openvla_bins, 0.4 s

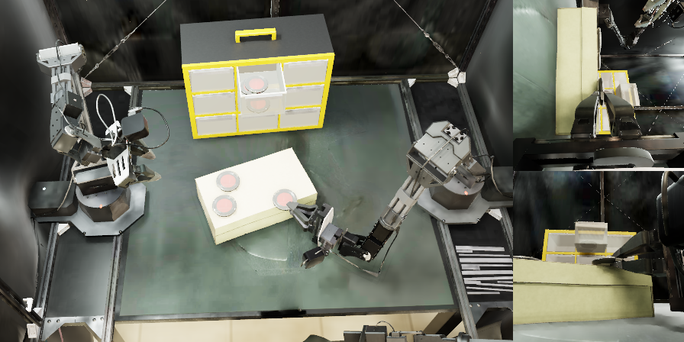R 87 89 1346, -84 -45 30, 0 -55 -83, 11. L -233 -10 1206, 68 25 69, -27 -79 55, 61. Camera 1264, 0 -56 -83

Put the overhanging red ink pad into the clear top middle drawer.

129 118 109 128 129 127 0 128 128 128 128 128 128 255
